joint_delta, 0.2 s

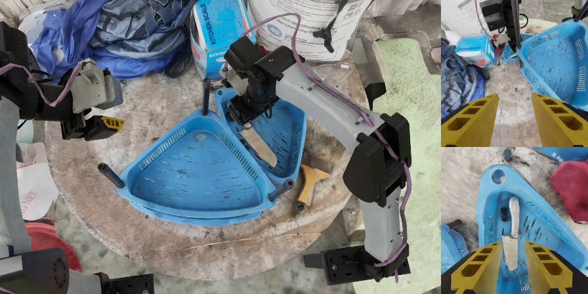R joints 32 130 114 -67 0 2, 397 -62 69, 9 6 -99, 50 -86 -1, 34. L joints 5 99 104 -88 47 89, 335 221 276, 16 -72 -67, -99 -11 -11, 49. Camera 62 100 830, 31 -10 -95, -12 -99 7

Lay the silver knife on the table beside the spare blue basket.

R498495435558501511500 L500500500500500500501
